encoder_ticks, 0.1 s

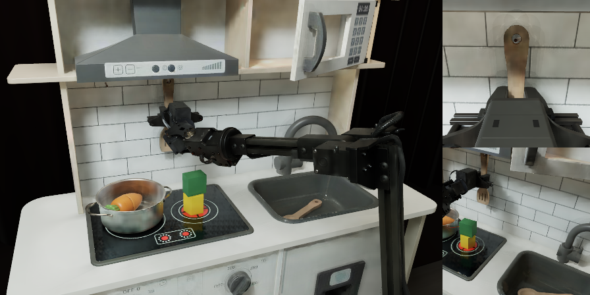R joints 23 13 1 -121 29 123, 480 123 172, 100 -5 1, -5 -100 1, 15. Camera -196 334 391, 83 -40 -38, -42 -91 3
2307,2198,2058,675,2378,3443,15

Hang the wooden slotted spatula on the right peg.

2299,2216,2041,651,2370,3467,0
